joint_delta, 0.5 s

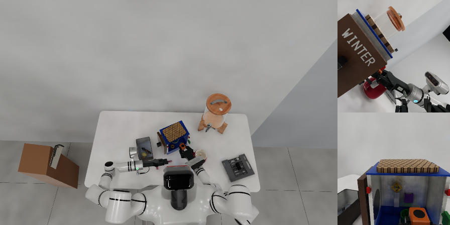R joints -14 114 -138 -85 60 -14 -47, 373 -62 117, 85 41 -34, 43 -90 -2, 30. L joints -13 -101 113 48 -135 -82 71, 262 55 186, 13 -99 -10, -54 -15 83, 37. Camera -93 44 1396, 50 -1 -87, -3 -100 0

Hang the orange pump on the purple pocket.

R587628613611499549445470 L464513510432466434396501
